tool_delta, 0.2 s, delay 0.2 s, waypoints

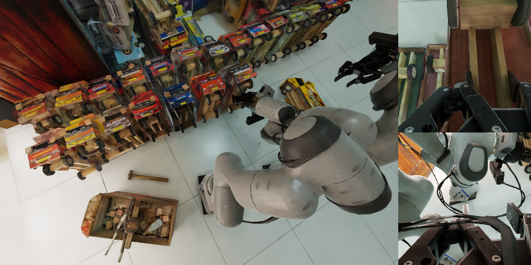R 652 518 403, -80 33 -50, -31 49 82, 50. L 265 740 450, -28 71 65, -91 0 -40, 43. Camera 931, 7 95 30, 100 -7 0

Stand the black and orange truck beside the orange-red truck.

R500500499500500500501 L497502503500499501461
